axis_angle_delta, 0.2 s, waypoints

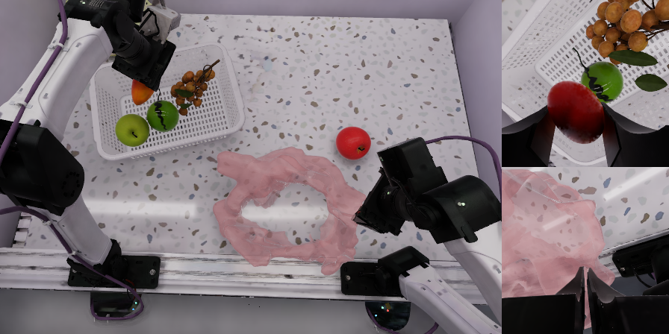R 114 -216 138, 26 12 -96, -50 -84 -24, 2. L 409 242 160, 36 -2 -93, -43 -89 -14, 50. Camera -26 -13 798, 34 2 -94, 3 -100 -1

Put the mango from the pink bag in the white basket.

right position: 0.0 0.0 0.3; rotation: 0.00 -0.03 1.00 0.5; gripper: 2.5
left position: 0.9 3.8 -0.7; rotation: -0.17 -0.44 -0.88 5.3; gripper: 3.8
